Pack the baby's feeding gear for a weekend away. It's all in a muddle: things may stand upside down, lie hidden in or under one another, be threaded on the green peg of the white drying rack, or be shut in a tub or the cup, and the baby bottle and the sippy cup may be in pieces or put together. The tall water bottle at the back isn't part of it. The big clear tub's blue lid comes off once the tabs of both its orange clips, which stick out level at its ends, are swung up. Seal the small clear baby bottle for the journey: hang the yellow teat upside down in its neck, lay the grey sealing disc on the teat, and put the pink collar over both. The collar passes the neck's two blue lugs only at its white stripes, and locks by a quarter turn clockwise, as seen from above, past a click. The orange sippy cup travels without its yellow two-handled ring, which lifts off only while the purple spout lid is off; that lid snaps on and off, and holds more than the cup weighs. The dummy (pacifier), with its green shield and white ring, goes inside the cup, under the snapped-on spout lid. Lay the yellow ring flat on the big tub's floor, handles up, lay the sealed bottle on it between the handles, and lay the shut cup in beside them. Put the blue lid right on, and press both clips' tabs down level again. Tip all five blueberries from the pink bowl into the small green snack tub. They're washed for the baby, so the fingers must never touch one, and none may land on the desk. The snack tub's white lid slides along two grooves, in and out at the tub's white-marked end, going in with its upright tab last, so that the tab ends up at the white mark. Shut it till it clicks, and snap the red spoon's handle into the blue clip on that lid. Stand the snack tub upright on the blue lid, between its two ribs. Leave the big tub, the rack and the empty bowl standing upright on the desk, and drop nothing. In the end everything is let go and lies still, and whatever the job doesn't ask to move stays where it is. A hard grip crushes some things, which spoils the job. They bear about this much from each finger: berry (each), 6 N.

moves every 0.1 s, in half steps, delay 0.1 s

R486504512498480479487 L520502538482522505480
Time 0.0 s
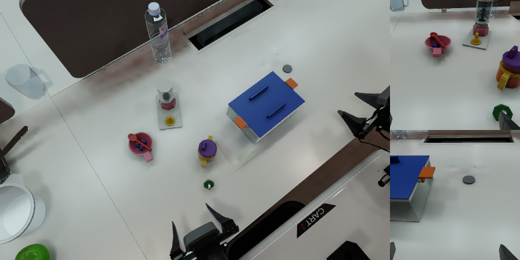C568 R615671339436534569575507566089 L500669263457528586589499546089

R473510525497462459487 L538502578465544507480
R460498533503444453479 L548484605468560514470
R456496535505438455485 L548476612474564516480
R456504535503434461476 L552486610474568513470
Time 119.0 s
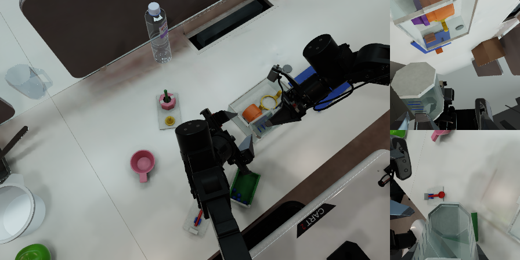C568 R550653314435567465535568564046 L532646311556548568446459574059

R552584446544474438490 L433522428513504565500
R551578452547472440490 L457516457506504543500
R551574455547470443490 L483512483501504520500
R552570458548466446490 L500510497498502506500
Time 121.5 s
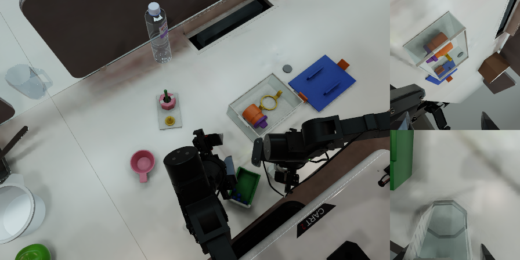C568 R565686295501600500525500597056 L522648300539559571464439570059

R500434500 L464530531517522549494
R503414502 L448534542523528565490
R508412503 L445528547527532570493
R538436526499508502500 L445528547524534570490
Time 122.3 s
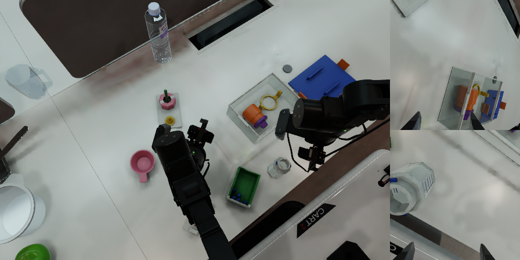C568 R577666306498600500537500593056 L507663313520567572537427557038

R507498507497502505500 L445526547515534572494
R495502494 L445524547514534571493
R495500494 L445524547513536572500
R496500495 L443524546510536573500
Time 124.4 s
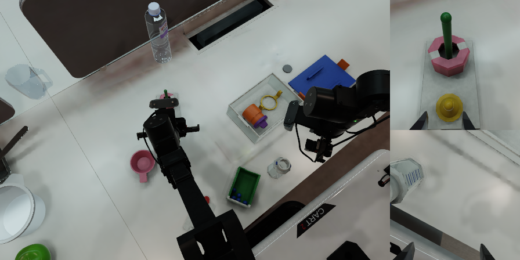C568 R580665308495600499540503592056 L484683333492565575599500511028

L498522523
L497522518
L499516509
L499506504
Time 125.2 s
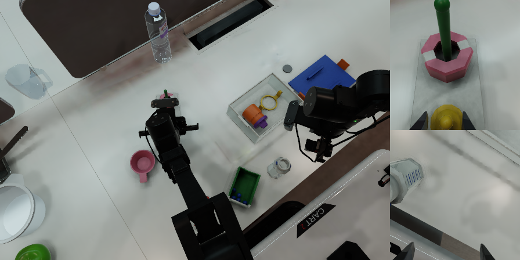C568 R580665308495600499540503592056 L483688337491564576599500511028

hold
hold
hold
L500500500500500500478
L500500500500500500478
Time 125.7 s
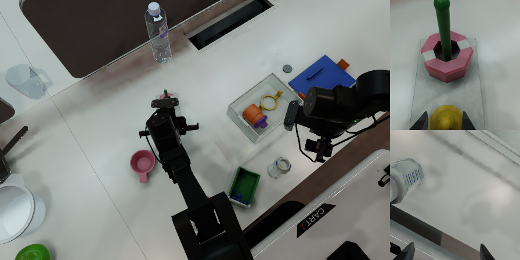C568 R580665308495600499540503592056 L483688337491564576599500512023

L500500500500500500489
hold
hold
hold
R479484512482510515500 L510462497500498493490
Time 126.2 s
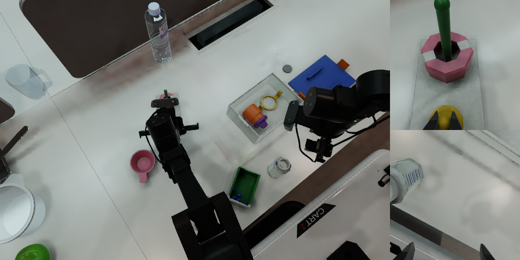C568 R580665308495600499540503592056 L483688337491564576599500512010

R458468525462520530500 L516424494499496484490
R443456536452524540495 L538420488500488461490
R439452531450520543495 L557444481499482438490
R439452528451516546494 L572472475492480424490
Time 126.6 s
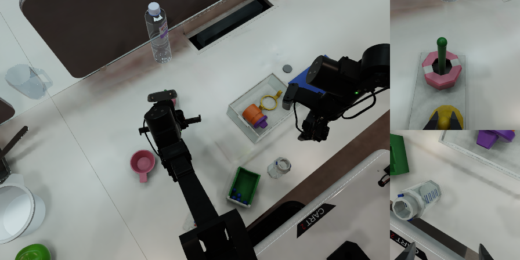C568 R573660313476595479549530582052 L487677336496564576597486517010

R438450530451516549500 L573474473490478420490
R435448530452514552500 L573464476488476423490
R434444532453512553500 L572462477485476424490
R431442535454510555500 L572464475481476423490
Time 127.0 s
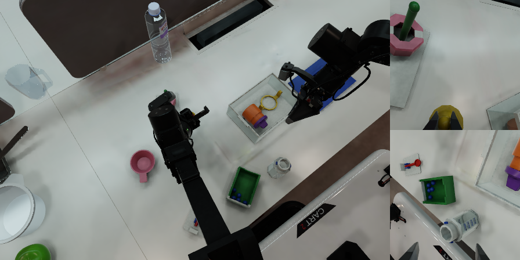C568 R562651320447573458542566562048 L500672332516566573576445533010

R433440536455510557500 L570464473478476423490
R456458521472504536500 L572464475475478424490
R480476508487500518500 L573462476474478426490
R494490501495500507500 L572462475471478426490
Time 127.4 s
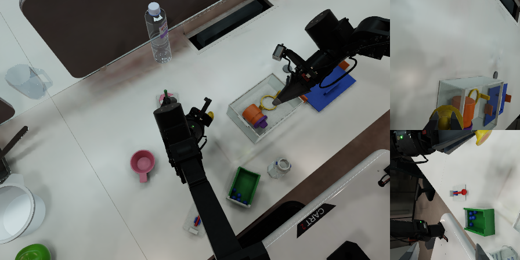C568 R552644325428546448525587543048 L512666328535564568538424552010

R497494500 L572460475468478427490
R497494500 L570460473466480427490
R499492502 L570460473465482429490
R499494502 L571462472459482430490
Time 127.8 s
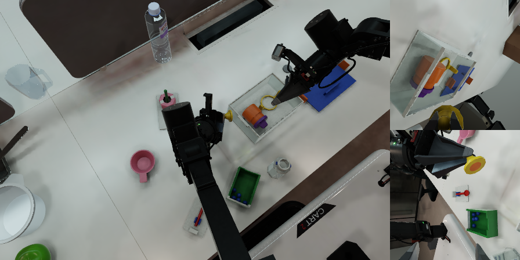C568 R552643325427544448524588542048 L524659324552557563496428569010

R500496500 L571462472456484430490
R500496500 L570462471452486432490
L570462471451488431490
L545474478468492455490
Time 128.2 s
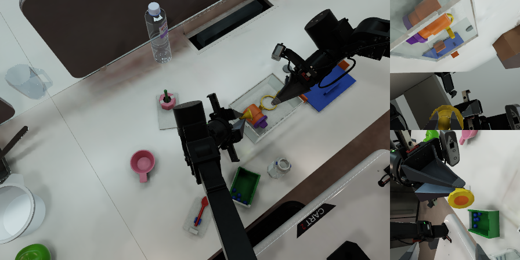C568 R552643325427544448523588541048 L537653321568548556464456582010

L521486488486498478490
L503494495496500492490
L503494495
L503496495
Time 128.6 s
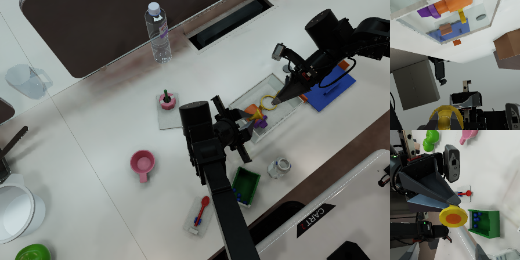C568 R552643325427543448523588541048 L541651319572545553457470585010

L503496495
L502496497
L501498496
hold
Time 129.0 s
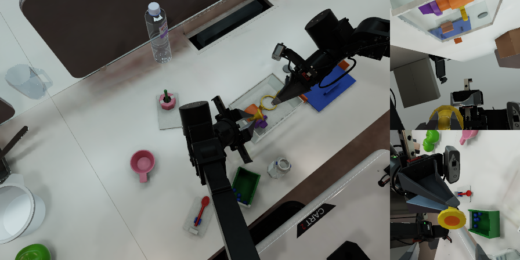C568 R552643325427543448522588542048 L541650319573544552457470585010

hold
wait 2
R484510489500496497500
R469522478498494496500
R464528477497494493500
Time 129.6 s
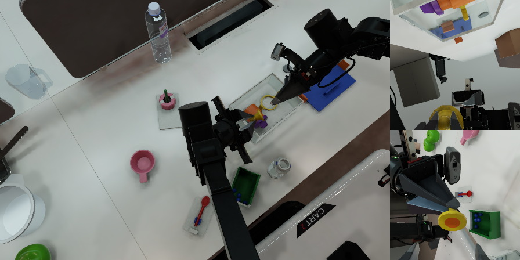C568 R550643324427543446522588541048 L541650318574543552457471585010

R470526484
R475520490
R477518491
R486518495
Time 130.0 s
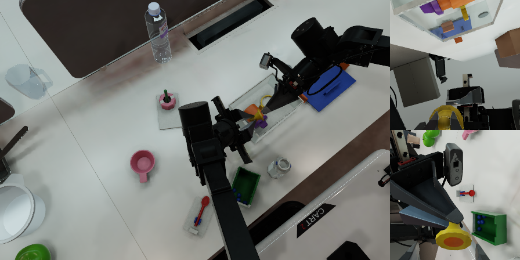C568 R545646320430543444522589541048 L541650318573543552457471585010

R493516500
R496512502501502498470
R498512503501502498470
R497508500501502498483
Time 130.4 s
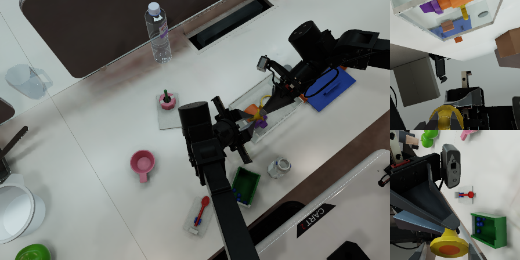C568 R544647319429544445523588541033 L541650318574543552457471585010

R497506500500500500487
R497506500501500498487
R499506502501500498487
R499506502
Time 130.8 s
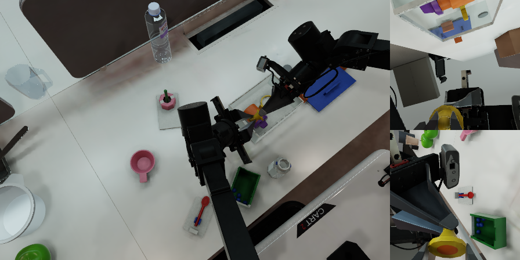C568 R544647319429544445523588541031 L541650318573543552457471585010

R500504500
hold
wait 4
L502498501502500501515
L502498501502500501515
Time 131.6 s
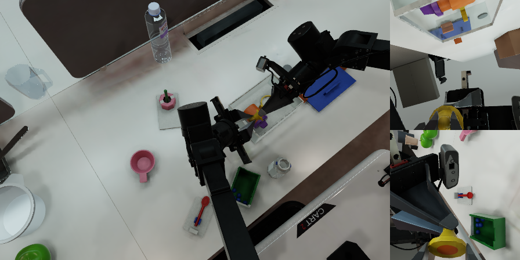C568 R544647320429544445523588541031 L541650318573544552456471585011

L502498501500500500512
R500494500
R500494500
R500494500
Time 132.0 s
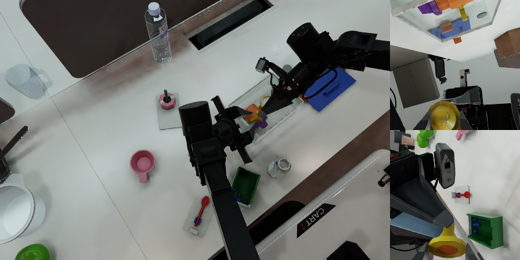C568 R544649319430546445525587542031 L541650319573544553457470585024

R500494500
R518498495496504485490 L474486482
R536502491490510466490 L449472462502500501500
R542514475487518445490 L431478442512498521500
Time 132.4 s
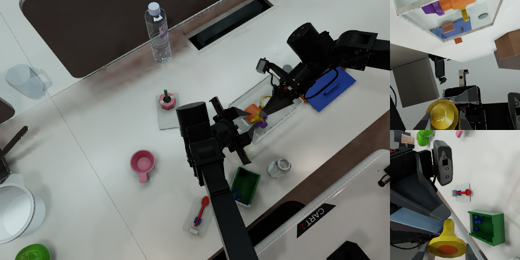C568 R545648319432548445529587539031 L538649317573544553456472585024

R539524462488522433490 L433494431520498541500
R537532450492526428490 L436510428523500555500
R537534450496530426490 L435518430522502562500
R538536453501534425490 L458516456513502544500
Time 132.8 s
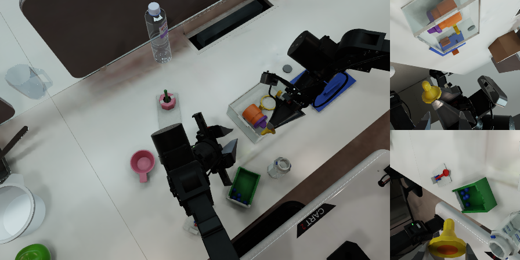C568 R552652311448568448565571528031 L525646304560553560464451579024

R539536454503534426490 L483512483505502521500
R542542454508536425490 L497510498501502506500
R542540454515536427490 L498508499
R544538455522538430490 L497506500
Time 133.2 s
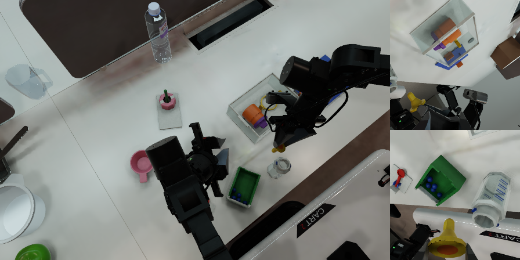C568 R557658301474587458592535516031 L522647301554557562471444577024

R545538456528538432490 L497506500
R534524475522526454490 L497504500
R521512498512514479490
R509502511507508493490
